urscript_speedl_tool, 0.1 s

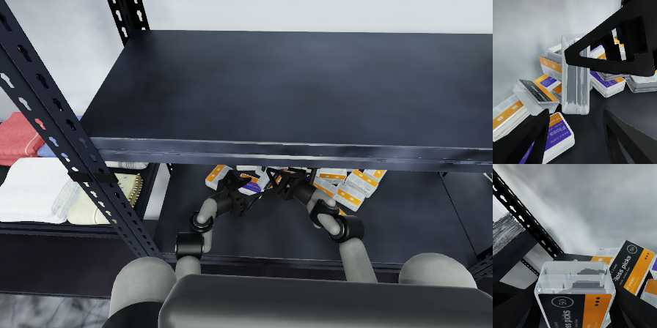R 76 652 506, -66 8 75, 66 54 53, 56. L 12 676 464, 79 18 58, 57 10 -81, 51. Camera 783, -1 78 63, 100 1 0

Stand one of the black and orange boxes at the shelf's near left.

speedl(in_tool([0.000, 0.000, 0.000, 0.00, 0.00, 0.00]), a=5) # right
rq_move(212) # right
speedl(in_tool([0.007, 0.015, 0.117, 0.01, 0.01, -0.04]), a=5) # left
rq_move(106) # left
